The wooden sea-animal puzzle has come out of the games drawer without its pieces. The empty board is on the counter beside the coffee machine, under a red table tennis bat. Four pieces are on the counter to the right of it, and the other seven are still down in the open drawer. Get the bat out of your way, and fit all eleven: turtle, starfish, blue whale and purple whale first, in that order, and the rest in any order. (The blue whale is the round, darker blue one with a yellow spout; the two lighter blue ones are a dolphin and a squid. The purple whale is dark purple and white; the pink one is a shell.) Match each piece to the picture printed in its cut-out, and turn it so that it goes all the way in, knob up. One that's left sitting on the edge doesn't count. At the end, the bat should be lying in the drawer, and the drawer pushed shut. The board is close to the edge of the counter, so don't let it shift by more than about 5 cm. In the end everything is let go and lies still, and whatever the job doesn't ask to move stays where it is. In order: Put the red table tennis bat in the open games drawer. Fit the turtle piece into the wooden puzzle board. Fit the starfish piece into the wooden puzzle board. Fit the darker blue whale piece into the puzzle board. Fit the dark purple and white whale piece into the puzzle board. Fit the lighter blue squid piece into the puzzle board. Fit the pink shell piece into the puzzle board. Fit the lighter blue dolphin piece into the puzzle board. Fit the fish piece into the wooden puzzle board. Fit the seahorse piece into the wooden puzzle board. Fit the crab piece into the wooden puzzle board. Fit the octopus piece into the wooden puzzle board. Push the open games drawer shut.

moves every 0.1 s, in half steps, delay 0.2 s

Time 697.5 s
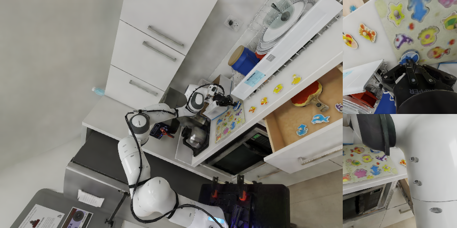C509 R482634518517599503432509573012e398507449

R496496499
R497496497
R497496497
R497496497
R497496497
R497498497
R497498497
R497500497
R497500497
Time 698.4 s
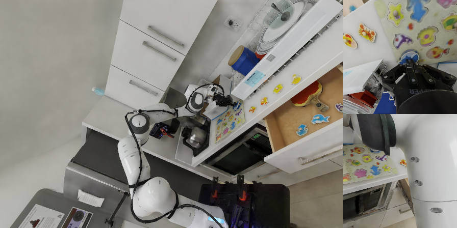C509 R481634518516599504432509573012e398506449

R497500497
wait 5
R500504500
R498508499499496497490
R500512500
R500512500
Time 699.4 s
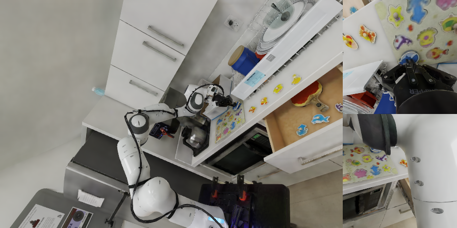C509 R481634517516599503432509573012e398506448

R503512503
R505512504
R507512505
R507512505
R509512505
